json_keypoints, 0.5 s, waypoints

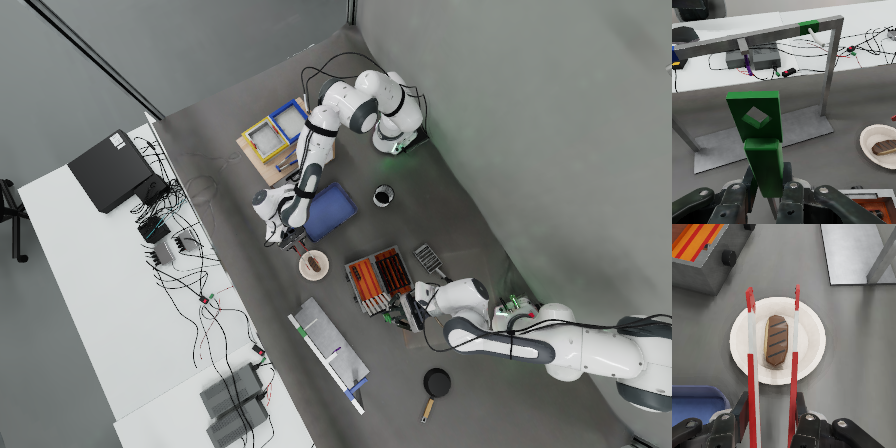R 640 -258 102, -4 52 -85, 99 13 4, 38. L 473 154 322, 75 -9 -66, -14 -99 -2, 20. Camera 563 -58 1479, -8 -15 -99, -86 50 0
{"right": {"points": [644.4, -320.7, 204.3, 611.3, -261.8, 101.0, 668.6, -254.2, 103.2]}, "left": {"points": [383.1, 164.6, 400.9, 470.1, 133.9, 321.5, 475.6, 173.6, 322.3]}}

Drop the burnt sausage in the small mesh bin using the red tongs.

{"right": {"points": [582.5, -244.2, 269.3, 553.7, -221.1, 152.1, 606.0, -217.2, 151.8]}, "left": {"points": [383.5, 164.4, 400.8, 471.8, 143.9, 321.5, 474.5, 163.7, 322.0]}}
